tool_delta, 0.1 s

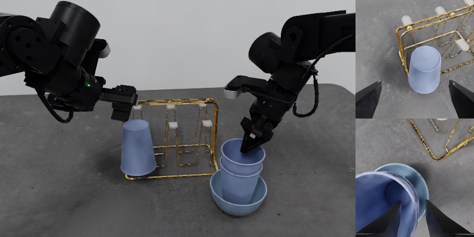R 142 346 489, -34 94 8, 46 9 88, 25. L -133 263 486, 21 71 67, 95 0 -30, 73. Camera 482, 0 50 86, 100 0 0

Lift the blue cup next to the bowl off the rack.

R499501501499499500501 L500500500500500500499
